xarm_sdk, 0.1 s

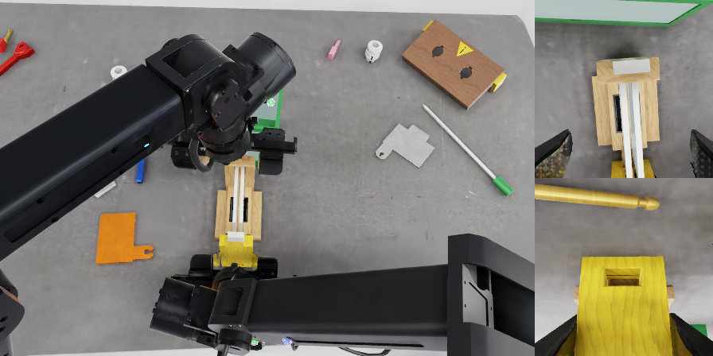R 209 7 45, 69 -4 -72, 7 100 0, 48. L 306 8 160, 21 -10 -97, -13 -99 8, 67. Camera 1 4 704, 46 -7 -89, -4 -100 5
right.set_servo_cartesian([209.0, 7.1, 45.2, 179.8, 43.8, 176.1])
right.set_gripper_position(358)
left.set_servo_cartesian([306.1, 7.6, 160.1, 175.4, -12.6, -6.7])
left.set_gripper_position(500)

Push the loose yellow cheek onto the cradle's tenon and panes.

right.set_servo_cartesian([208.8, 7.1, 45.2, 179.7, 43.7, 176.1])
right.set_gripper_position(23)
left.set_servo_cartesian([318.3, 4.6, 148.3, 177.7, -13.8, -4.6])
left.set_gripper_position(494)
